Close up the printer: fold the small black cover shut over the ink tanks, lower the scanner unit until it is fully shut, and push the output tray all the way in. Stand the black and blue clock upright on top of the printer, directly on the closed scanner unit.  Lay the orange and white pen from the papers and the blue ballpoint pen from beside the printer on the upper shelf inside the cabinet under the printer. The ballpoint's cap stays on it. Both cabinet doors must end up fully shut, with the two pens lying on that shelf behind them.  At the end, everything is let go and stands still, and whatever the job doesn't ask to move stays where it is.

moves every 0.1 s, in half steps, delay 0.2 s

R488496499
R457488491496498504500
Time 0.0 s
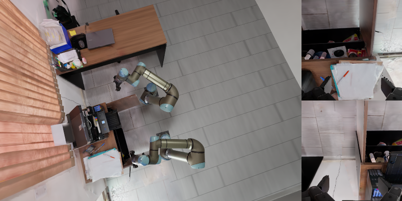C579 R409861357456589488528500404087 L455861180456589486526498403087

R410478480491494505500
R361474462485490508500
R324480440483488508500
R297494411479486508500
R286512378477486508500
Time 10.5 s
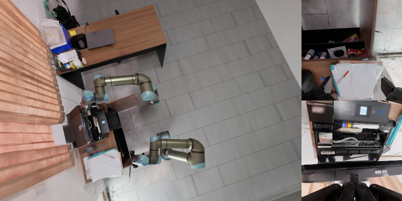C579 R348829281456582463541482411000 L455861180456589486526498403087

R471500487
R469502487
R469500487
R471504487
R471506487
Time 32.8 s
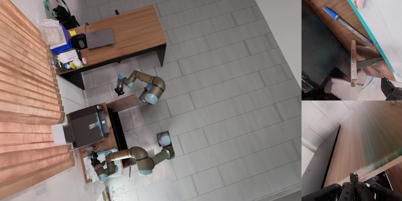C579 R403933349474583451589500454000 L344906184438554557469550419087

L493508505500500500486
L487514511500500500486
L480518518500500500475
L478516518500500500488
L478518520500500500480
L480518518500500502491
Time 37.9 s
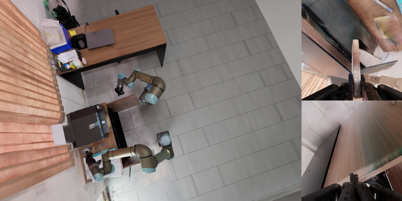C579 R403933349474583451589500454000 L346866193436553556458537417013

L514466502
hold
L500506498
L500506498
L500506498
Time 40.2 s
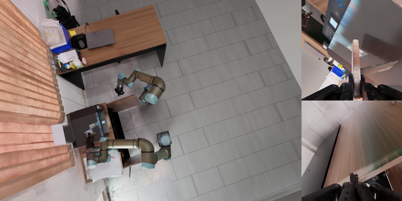C579 R403933349474583451589500454000 L352860238462553576438547437013

L500528500
L500530500
L500528500
L500522500
L500514500
L498512500
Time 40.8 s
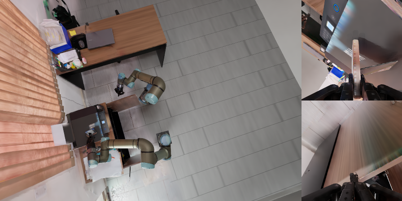C579 R403933349474583451589500454000 L352865238462553576438546437013

L498508500500500498520
L498508500500500498520
L500504500500500500520
L500500500500500500508
L501496494
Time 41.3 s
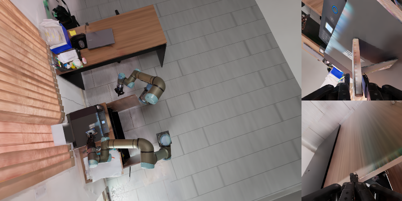C579 R403933349474583451589500454000 L352866238462553576438547437033

L501490490
L502480484
L502474482
L502470480
L502472480
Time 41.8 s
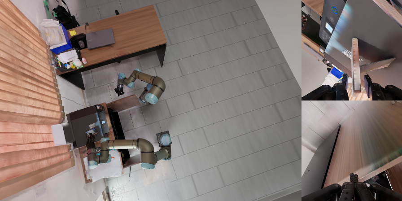C579 R403933349474583451589500454000 L352864235463553576439547437033

L502472480
L502472478
L502470478
L504470480
L503480488
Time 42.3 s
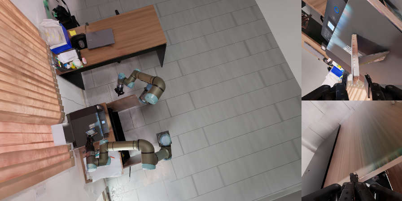C579 R403933349474583451589500454000 L353859230463553576439547437033

L503488494
L500496500
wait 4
L503512488494498497500
L515544459479490490500
L535584421462482480500
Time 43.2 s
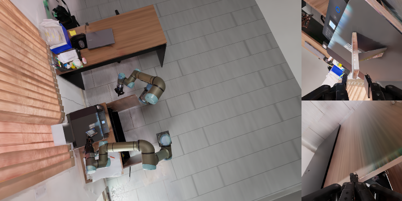C579 R403933349474583451589500454000 L353856229463554576439547436033

L558608392451478474500
L569602389451482474500
L555572418464488480500
L529534459481496490500
L509512489
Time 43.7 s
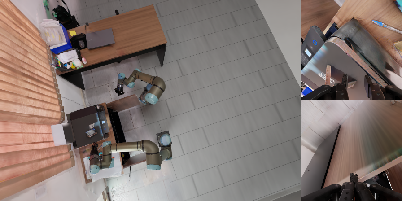C579 R403933349474583451589500454000 L364875209465580549455531416033

L502504498
hold
hold
L505516491496498496500
L515548470487496489500
L533590439472492477500
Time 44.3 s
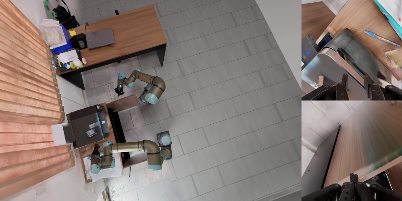C579 R403933349474583451589500454000 L365877207466582546456530415033

L552624411461492470500
L570636395454492463500
L581630388452496460500
L582608392452498462500
L572582411461502468500
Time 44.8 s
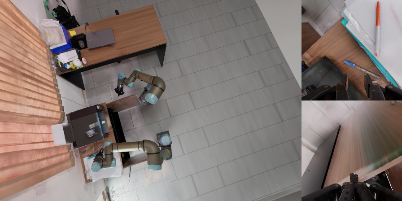C579 R403933349474583451589500454000 L377901188485597519466513407033

L551552443474502479500
L523526474489502489500
L507510493
hold
hold
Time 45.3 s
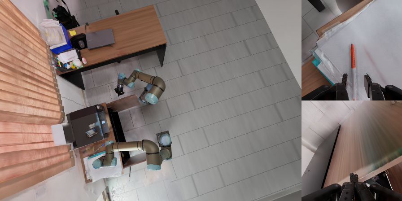C579 R403933349474583451589500454000 L387911175500600500466500406033

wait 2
L500512502
L502520502
L502528502
L504532502
L502532502
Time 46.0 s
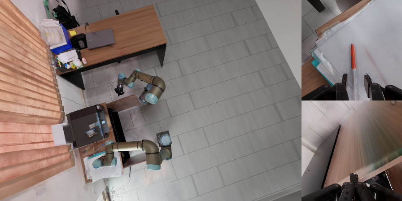C579 R403933349474583451589500454000 L387914176500600500465500406033

L502532502
L500526502
L502522502
L502514502
L502512502
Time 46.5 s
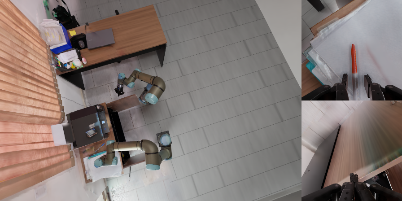C579 R403933349474583451589500454000 L387920176500600500465500406033

L500508500
L500508500
L502506500500500500468
L502506500500500500468
L502506500500500500470
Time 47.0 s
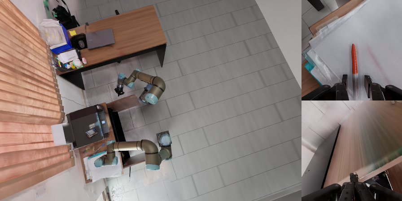C579 R403933349474583451589500454000 L387921176500600500465500406022

L504506500500500498488
L504504500500500498491
L504504500500500498491
L502504500500500498491
L502506500
